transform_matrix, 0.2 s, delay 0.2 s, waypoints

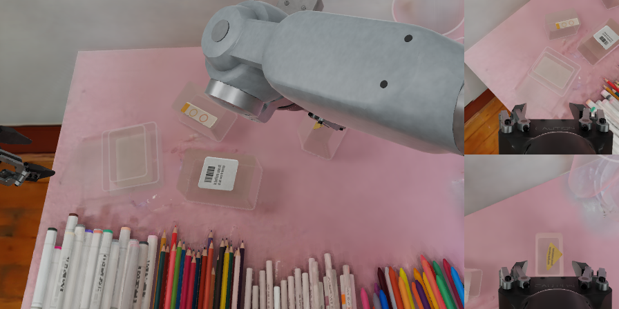R 535 -106 89, 24 -11 -96, -42 -91 0, 72. L 444 282 143, 24 -26 -94, -70 -71 2, 70. Camera 145 -205 871, 37 25 -89, 10 -97 -23
right matrix: 0.877 -0.415 0.240 0.535 -0.401 -0.910 -0.107 -0.106 0.263 -0.003 -0.965 0.089; gripper: 0.072
left matrix: 0.672 -0.700 0.242 0.444 -0.651 -0.714 -0.257 0.282 0.353 0.015 -0.936 0.143; gripper: 0.070

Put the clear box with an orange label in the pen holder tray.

right matrix: 0.879 -0.412 0.239 0.542 -0.397 -0.911 -0.110 -0.108 0.263 0.002 -0.965 0.059; gripper: 0.069
left matrix: 0.674 -0.696 0.249 0.445 -0.649 -0.718 -0.251 0.282 0.353 0.008 -0.936 0.142; gripper: 0.069
